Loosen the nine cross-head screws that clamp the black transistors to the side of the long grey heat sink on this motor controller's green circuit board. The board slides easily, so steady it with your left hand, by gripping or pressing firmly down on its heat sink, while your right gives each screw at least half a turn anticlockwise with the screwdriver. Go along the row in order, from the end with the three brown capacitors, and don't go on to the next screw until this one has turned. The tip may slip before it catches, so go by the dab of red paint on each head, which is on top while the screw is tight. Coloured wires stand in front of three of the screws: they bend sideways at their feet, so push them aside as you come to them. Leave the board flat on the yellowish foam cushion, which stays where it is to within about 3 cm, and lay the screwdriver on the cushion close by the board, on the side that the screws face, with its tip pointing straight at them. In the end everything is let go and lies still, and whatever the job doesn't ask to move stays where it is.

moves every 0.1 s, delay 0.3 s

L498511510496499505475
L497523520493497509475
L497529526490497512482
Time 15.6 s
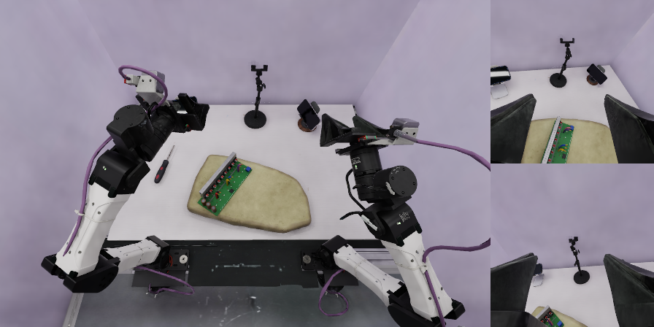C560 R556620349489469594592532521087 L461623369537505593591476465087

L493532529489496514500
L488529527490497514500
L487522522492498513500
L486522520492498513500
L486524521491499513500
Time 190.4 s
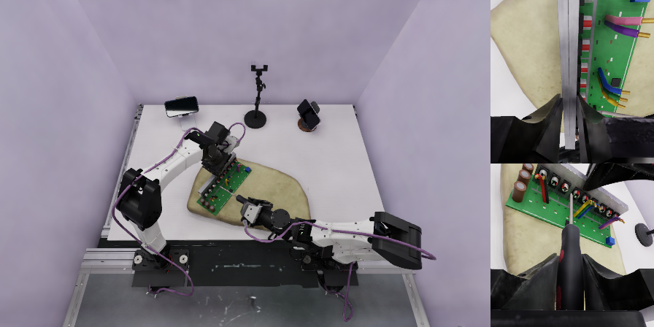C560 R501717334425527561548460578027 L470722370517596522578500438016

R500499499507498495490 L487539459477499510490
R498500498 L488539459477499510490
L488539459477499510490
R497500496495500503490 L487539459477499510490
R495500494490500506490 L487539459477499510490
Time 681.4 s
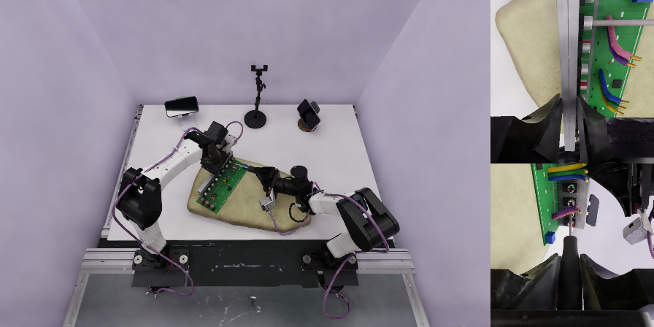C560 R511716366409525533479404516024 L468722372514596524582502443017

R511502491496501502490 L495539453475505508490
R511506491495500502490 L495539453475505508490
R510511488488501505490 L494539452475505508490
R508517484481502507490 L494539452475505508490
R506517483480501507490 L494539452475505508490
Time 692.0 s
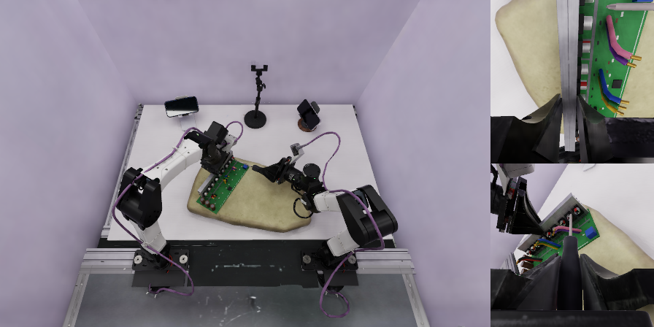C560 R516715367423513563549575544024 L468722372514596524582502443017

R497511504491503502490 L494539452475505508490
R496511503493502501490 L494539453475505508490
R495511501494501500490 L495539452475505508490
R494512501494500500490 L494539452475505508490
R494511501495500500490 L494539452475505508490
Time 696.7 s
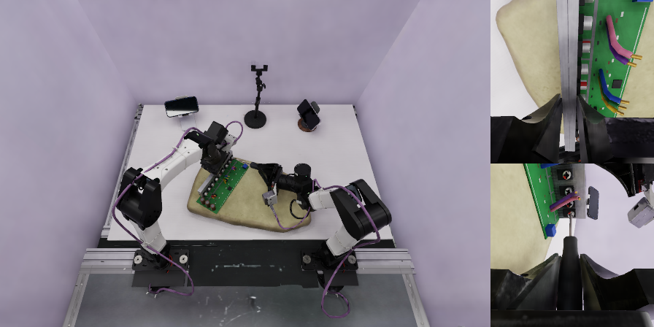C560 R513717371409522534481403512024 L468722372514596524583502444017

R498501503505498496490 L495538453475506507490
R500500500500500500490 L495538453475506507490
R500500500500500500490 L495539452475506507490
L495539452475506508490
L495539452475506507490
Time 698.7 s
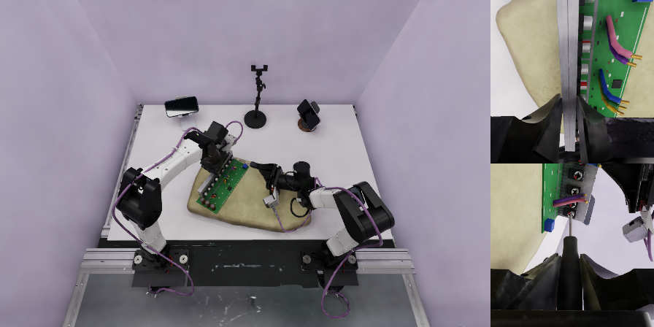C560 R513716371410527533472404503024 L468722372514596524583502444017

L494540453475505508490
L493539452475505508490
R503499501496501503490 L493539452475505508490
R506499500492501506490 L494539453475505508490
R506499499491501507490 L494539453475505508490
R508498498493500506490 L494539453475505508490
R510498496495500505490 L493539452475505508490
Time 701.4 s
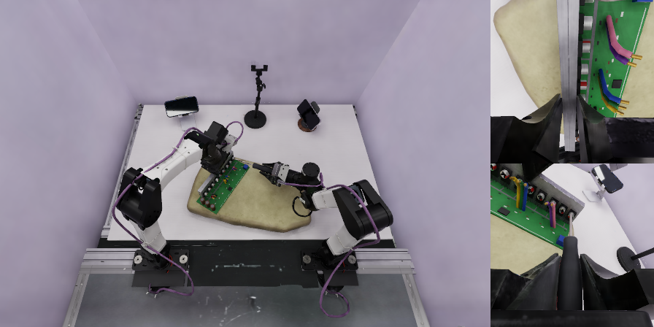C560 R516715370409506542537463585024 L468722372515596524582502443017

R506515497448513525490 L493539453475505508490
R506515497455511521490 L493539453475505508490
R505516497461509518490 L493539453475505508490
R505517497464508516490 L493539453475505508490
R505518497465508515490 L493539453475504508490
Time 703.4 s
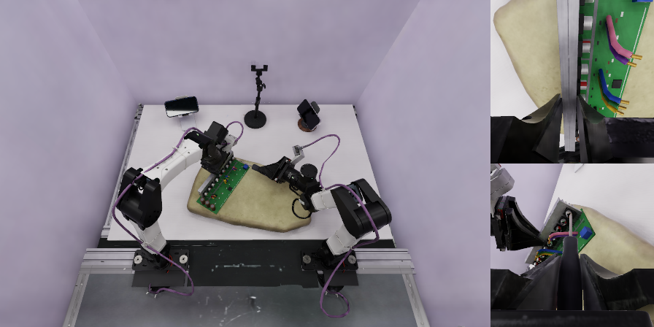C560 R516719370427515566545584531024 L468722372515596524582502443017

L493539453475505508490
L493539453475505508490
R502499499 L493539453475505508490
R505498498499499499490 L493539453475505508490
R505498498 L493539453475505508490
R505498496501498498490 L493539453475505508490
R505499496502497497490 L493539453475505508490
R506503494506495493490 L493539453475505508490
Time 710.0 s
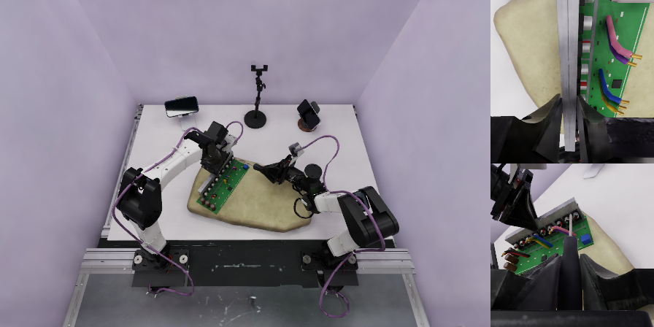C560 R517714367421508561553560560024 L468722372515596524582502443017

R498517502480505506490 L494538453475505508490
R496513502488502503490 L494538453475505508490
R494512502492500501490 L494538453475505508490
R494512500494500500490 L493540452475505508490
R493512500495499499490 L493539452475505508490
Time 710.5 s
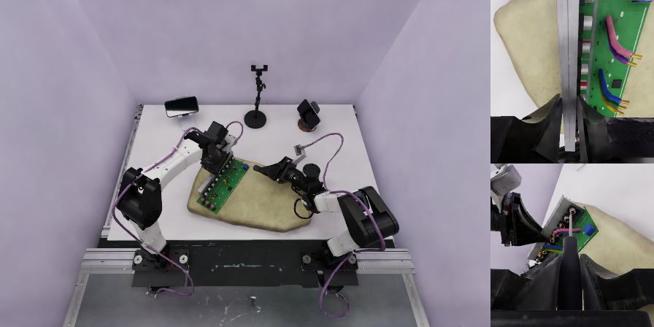C560 R517716368426515566546583532024 L468722372515596524582502443017

R494512499496499499490 L493539452475505508490
R494511500496499499490 L494538453475505508490
R494511500496500499490 L494538453475505508490
R493509500497499500490 L494538453475505508490
R493509501497499500490 L493540452475505508490
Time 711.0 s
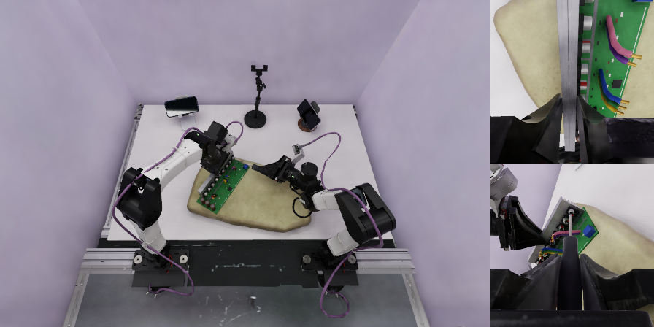C560 R516717369426517566546584530024 L468722372515596524582502443017

R493509501497499500490 L493539452475505508490
R493508501 L493539452475505508490
R493507500 L494538453475505508490
R492508501 L494538453475505508490
R500500500500500500490 L494538453475505508490
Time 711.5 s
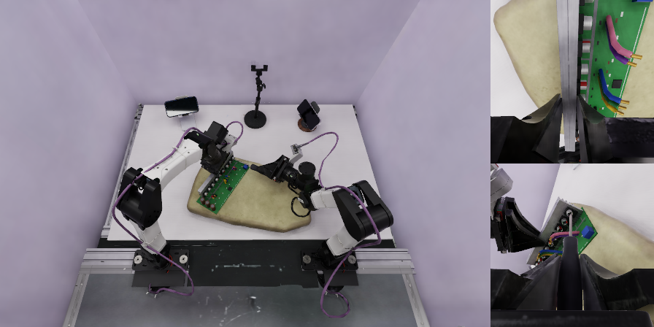C560 R515718370427518566545584528024 L468722372515596524582502443017

L493539452475505508490
L493539452475505508490
L493539452475505508490
R497500499495502504490 L494538453475505508490
R494501499490503508490 L494538453475505508490
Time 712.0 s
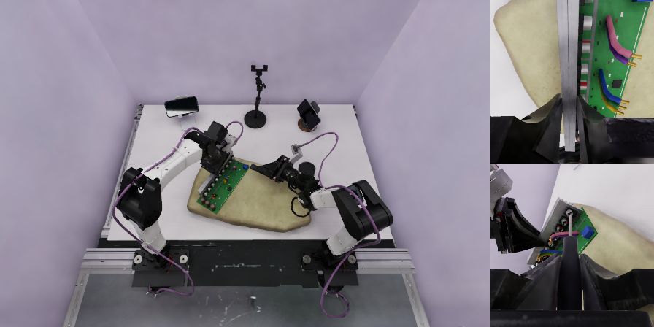C560 R514718370427517566545585528024 L468722372515596524582502443017

R494501499485505510490 L494539453475505508490
R495500499483506512490 L493539452475505508490
R495500498481506513490 L493539452475505508490
R496499498480506513490 L493539452475505508490
R497499497489504507490 L494539453475505508490
R497499497497501502490 L494538453475505508490
R496498497512496493490 L494538453475505508490
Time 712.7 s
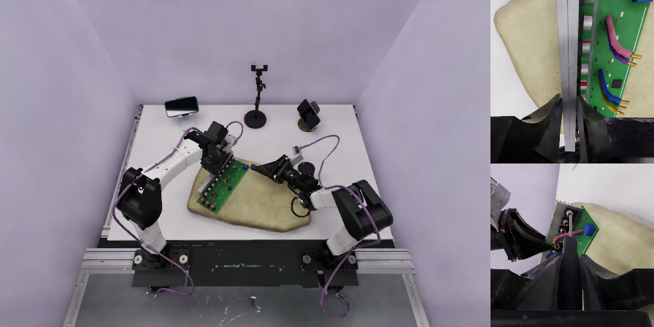C560 R514718370429521567535593509024 L468722372515596524582502443017

R496498498524493486490 L493539452475505508490
R496497498533490480490 L493540452475505508490
R496497497539488476490 L493539452475505508490
R496498497542488474490 L494538453475505508490
R495499497543487474490 L494538453475505508490
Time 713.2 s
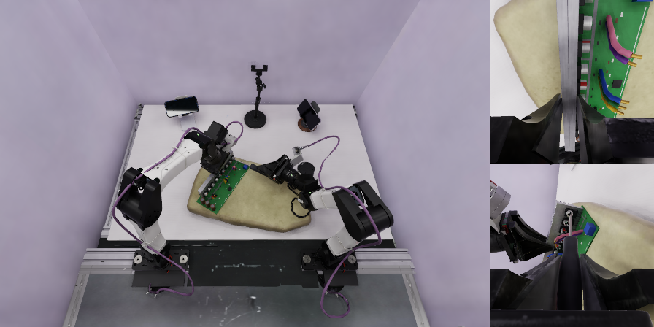C560 R514718370428519567541590518024 L468722372515596524582502443017

R495499497544487473490 L494538453475505508490
R496500497544487473490 L493539452475505508490
R496501496545487473490 L493539452475505508490
R496502496545487473490 L493539452475505508490
R496502496545488473490 L494539453475505508490
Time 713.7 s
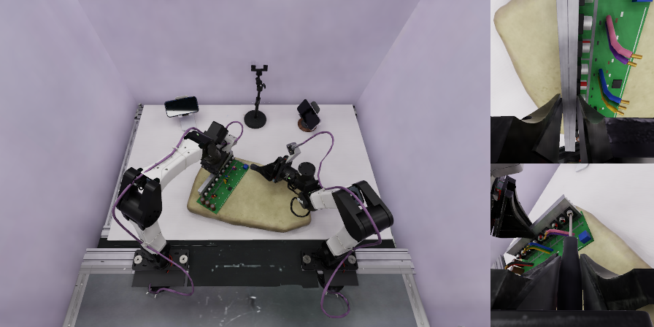C560 R514717370423512563557557559024 L468722372515596524582502443017

R496503496545488473490 L494538453475505508490
R496504497545488473490 L494538453475505508490
R497504497545488473490 L493539452475505508490
R497504498545488473490 L493540452475505508490
R497505498545488473490 L493539452475505508490
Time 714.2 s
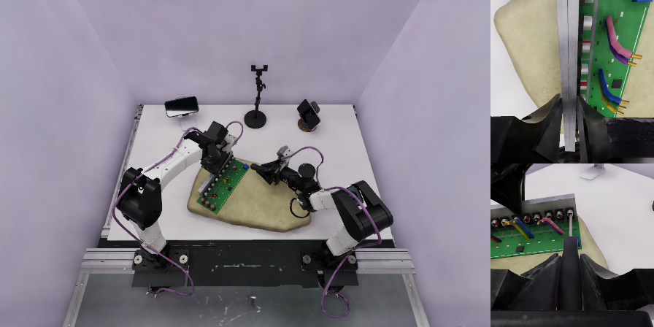C560 R514717370417508555555504583024 L468722372515596524582502443017

R498505498545488473490 L494538453475505508490
R498505499545488473490 L494538453475505508490
R498505499545488473490 L494538453475505508490
R498505500545488473490 L493540452475505508490
R499505500545489473490 L493539452475505508490
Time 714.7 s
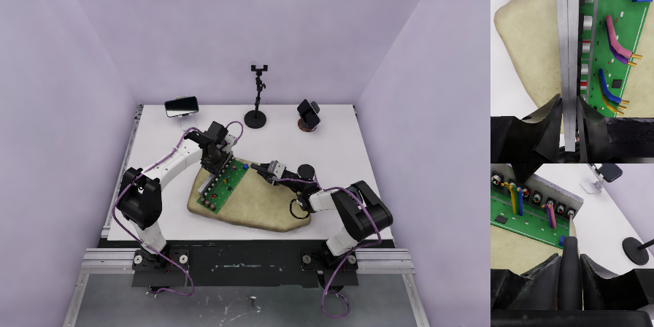C560 R514716370411510545535450579024 L468722372515596524582502443017

R500505500545489473490 L494539452475505508490
R501504500545489473490 L494538453475505508490
R502504501545489473490 L494538453475505508490
R502502503538488476490 L494539452475505508490
R501501506530487478490 L494539452475505508490
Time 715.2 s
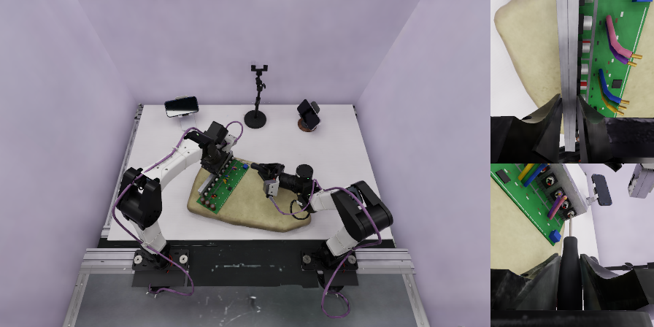C560 R514717370409516537504412547024 L468722372514596524582502443017

R499501505525489481490 L494539452475505508490
R497503503523490483490 L494539452475505508490
R498504502517494488490 L494539452475505508490
R498503502511497492490 L494539452475505508490
R499503502505498495490 L494538453475505508490
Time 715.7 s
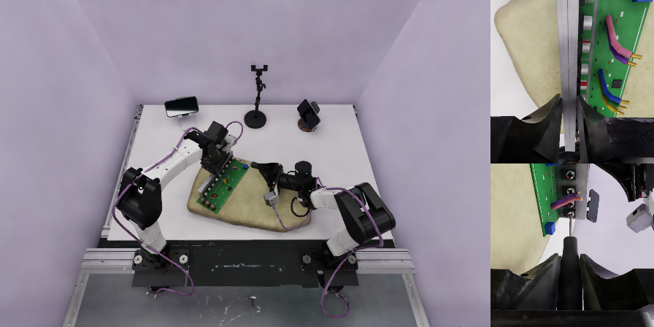C560 R514716371409525532477403511024 L468722372514596524582502443017

R499502502502499497490 L494538453475505508490
R500500500500500500490 L494539452475505508490
L494539452475505508490
L494539452475505508490
L494539452475505508490
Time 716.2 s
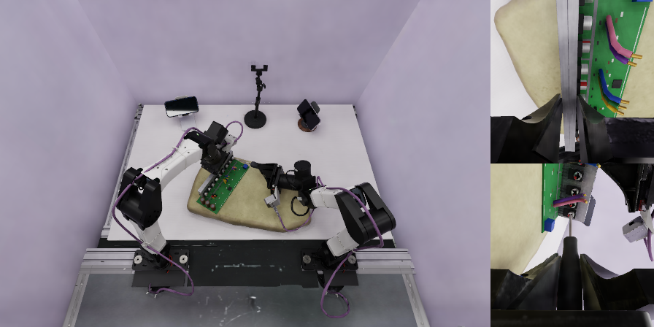C560 R514716371409527531472404501024 L468722372514596524582502443017

L494539452475505508490
L494539452475505508490
L494538453475505508490
L494538453475505508490
L494539453475505508490
L494540452475505508490
L494539452475505508490
L494539452475505508490
L494539453475505508490
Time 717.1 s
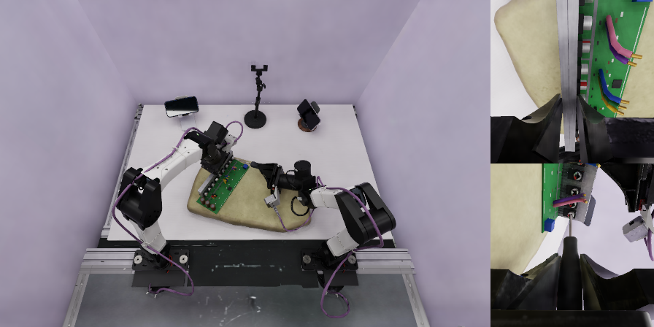C560 R514716371409527531472404502024 L468722372514596524582502443017

R503499499501499499505 L494539452475505508490
R505498497 L494539452475505508490
R510496494499500500500 L494539452475505508490
R513495490497500501500 L494539453475505508490
R519494487491502504500 L494538453475505508490
R522495484486502508500 L494539452475505508490
R520499481479503511500 L494539452475505508490
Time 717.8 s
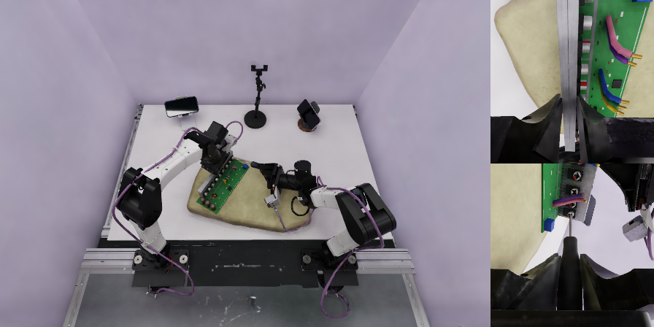C560 R515715371409527532472404502024 L468722372514596524582502443017

R515508476473501512500 L494539452475505508490
R511510475471501513500 L494539453475505508490
R510508476470501514500 L494539452475505508490
R511507477470502515500 L494539452475505508490
R511507478470502515500 L494539452475505508490
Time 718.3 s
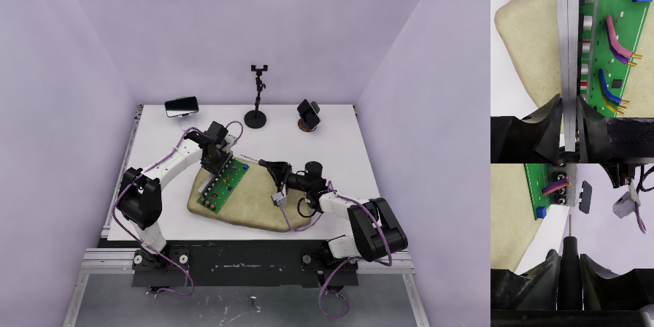C560 R522710368409521536485403518024 L468722372514596524582502443017

R510508478470502515500 L494539453475505508490
R509508478470502515500 L494539453475505508490
R506510477470503514500 L494539453475505508490
R503511477469504513500 L494539452475505508490
R499513477469505512500 L494539452475505508490
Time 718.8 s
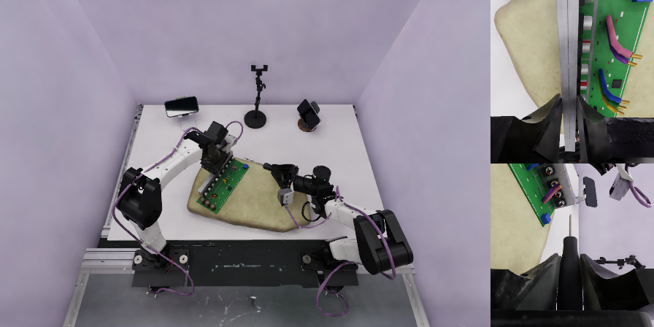C560 R526709364409514538505410544024 L468722372514596524582502443017

R498516479468506511500 L494539452475505508490
R497519479467507510500 L494539452475505508490
R497521480467507509500 L494539452475505508490
R498523480466508509500 L494539453475505508490
R498526480465509508500 L494538453475505508490
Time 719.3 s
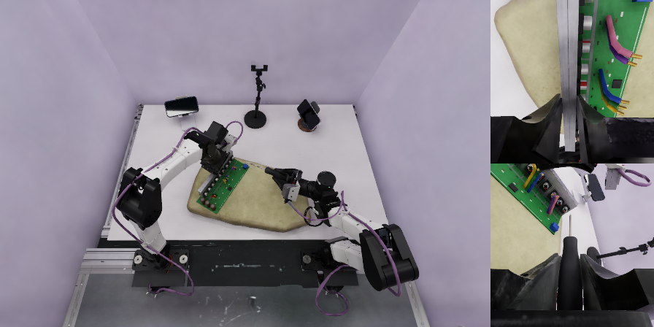C560 R527708359409509541522428565024 L468722372514596524582502443017

R499528480464509508500 L494539453475505508490
R499529480464509507500 L494539452475505508490
R500529481465509507500 L494539452475505508490
R500530480464509507500 L494539452475505508490
R500530480464509507500 L494539452475505508490
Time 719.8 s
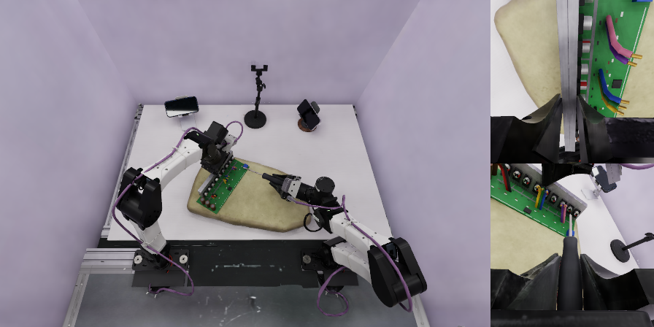C560 R524707353412509546537453580024 L468722372514596524582502443017

R500530480465509507500 L494539452475505508490
R500532482468508505500 L494539452475505508490
R501535484471507504500 L494539453475505508490
R503538488478505501500 L494538453475505508490
R504540490483504498500 L494539453475505508490
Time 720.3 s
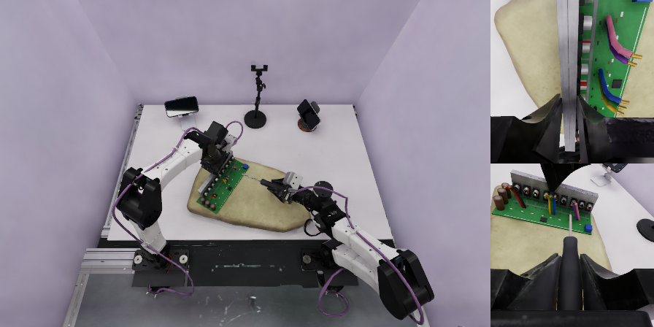C560 R522709348415512551549484586024 L468722372514596524582502443017

R504539491488502496500 L494539452475505508490
R504535492491500495500 L494539452475505508490
R505532493493499494500 L494539452475505508490
R505530493494499494500 L494539452475505508490
R506529493494499493500 L494539452475505508490
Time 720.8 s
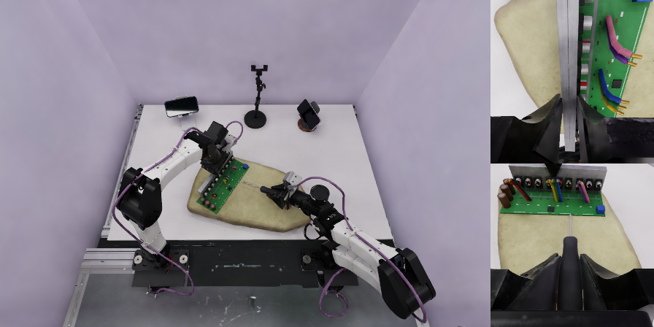C560 R523717345417520553554499584024 L468722372514596524582502443017

R506529493494499493500 L494539452475505508490
R506529492494499493500 L494539453475505508490
R506531492494499492500 L494539453475505508490
R507534490493499492500 L494539453475505508490
R508535491492499491500 L494539452475505508490
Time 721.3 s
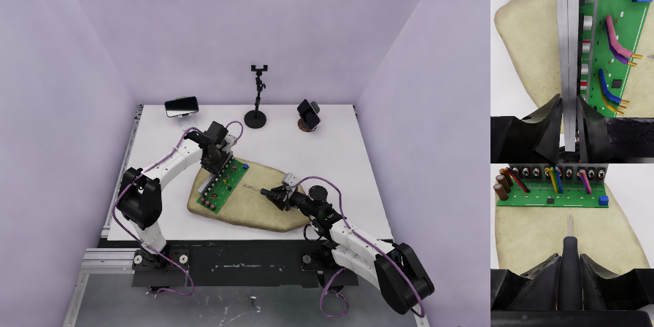C560 R523720345418522552554500584024 L468722372514596524582502443017

R508537490492499491500 L494539452475505508490
R508540489491500490500 L494539452475505508490
R508540489490500490500 L494539452475505508490
R509540488490500490500 L494539452475505508490
R510539488490500490500 L494539452475505508490
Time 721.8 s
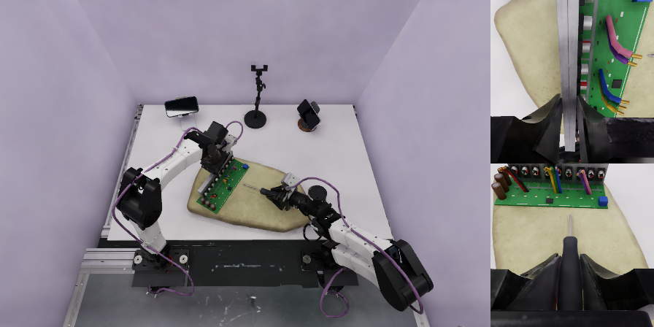C560 R523720346418522552553498585024 L468722372514596524582502443017

R510539488489500490500 L494538453475505508490
R510539487489500490500 L494538453475505508490
R510539487489500490500 L494539453475505508490
R510537488489500491500 L494540452475505508490
R509534488489501492500 L494539452475505508490
